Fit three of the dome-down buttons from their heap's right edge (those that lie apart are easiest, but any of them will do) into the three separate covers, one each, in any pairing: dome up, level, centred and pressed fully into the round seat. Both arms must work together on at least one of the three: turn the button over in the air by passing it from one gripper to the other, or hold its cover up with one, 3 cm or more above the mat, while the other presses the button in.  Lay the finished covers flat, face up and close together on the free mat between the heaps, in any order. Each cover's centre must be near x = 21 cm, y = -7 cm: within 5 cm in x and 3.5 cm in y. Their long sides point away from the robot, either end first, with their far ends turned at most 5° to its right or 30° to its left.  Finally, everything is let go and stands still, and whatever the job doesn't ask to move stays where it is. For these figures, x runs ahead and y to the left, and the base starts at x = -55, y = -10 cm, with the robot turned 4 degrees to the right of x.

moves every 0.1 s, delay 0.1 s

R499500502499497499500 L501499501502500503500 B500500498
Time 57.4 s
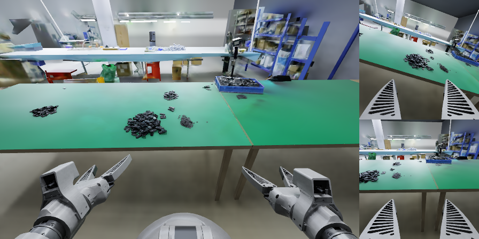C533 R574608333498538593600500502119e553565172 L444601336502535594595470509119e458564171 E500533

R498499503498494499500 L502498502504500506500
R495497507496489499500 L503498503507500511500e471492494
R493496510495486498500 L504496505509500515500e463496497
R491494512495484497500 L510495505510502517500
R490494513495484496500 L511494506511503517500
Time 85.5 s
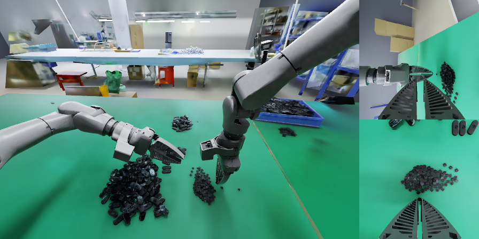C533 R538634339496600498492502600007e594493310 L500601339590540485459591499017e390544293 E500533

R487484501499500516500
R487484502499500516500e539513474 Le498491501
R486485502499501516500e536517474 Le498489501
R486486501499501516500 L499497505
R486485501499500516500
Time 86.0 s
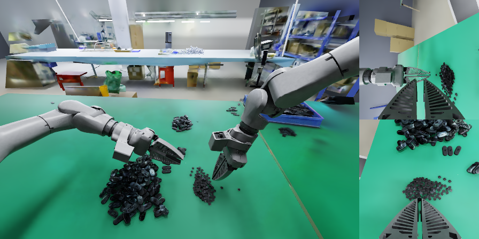C533 R534628339473596496492502600007e610497299 L500601338590540485459591498017e389542293 E500533

R486485503500500516500
R487486503500501516500
R487486503499501516500e522530477 Le498490501
R487486503499500516500e519533478 Le498489502
R487489500499500516500 L499496504
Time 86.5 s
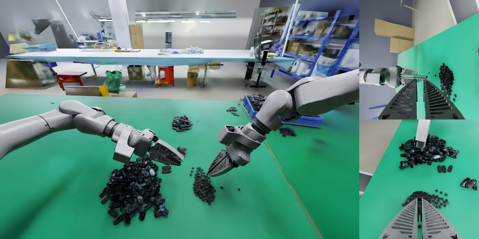C533 R527622340447584495492501600007e622508287 L500601338590541485459591498017e389541294 E500533

R487489500499500516500 L500500500
R488489500499500516500
R488490500499500515500
R488490500499500515500
R487490499498500516500 Le499490502
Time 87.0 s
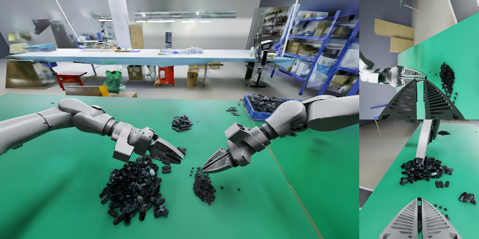C533 R521617340426567494492500600007e627520281 L500601339590541485459591499017e389539294 E500533

R488491499498500516500 Le499489502
R488492498498500515500 L499496504
R488492498499500515500
R487492497499500515500 L500503498
R488493496498500515500 L500502499
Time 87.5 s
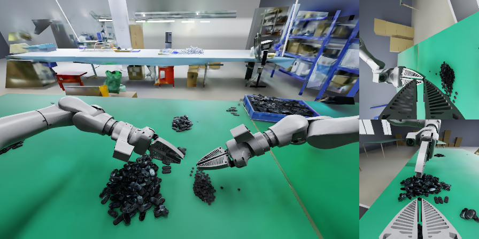C533 R515611341411545494493500600007e626529281 L500601339590541485459591499017e389537294 E500533

R488493497498500515500 Le499491502
R487494497498499515500 Le499490502
R487494496498499515500 L500497504
R488496495499499514500
R492498495499499509500 L500502499
